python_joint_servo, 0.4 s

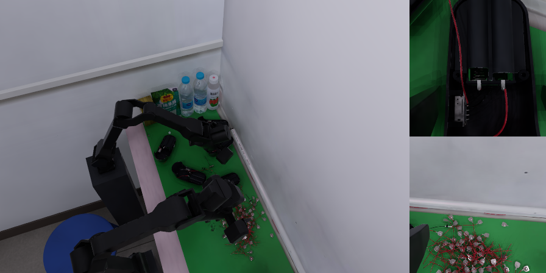R joints 1 70 73 -43 0 -1, 356 -225 278, 77 1 -64, 2 -100 1, 86. L joints -20 118 78 -25 -19 -35, 454 123 23, 48 18 -86, 33 -94 -1, 70. Camera 122 -499 1166, 22 50 -83, 92 -39 1
right.servo_j([0.018, 1.221, 1.276, -0.748, 0.002, -0.013])
right.gripper.move(0.086)
left.servo_j([-0.350, 2.053, 1.353, -0.445, -0.336, -0.610])
left.gripper.move(0.070)

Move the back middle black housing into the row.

left.servo_j([-0.350, 2.043, 1.362, -0.465, -0.336, -0.611])
left.gripper.move(0.055)
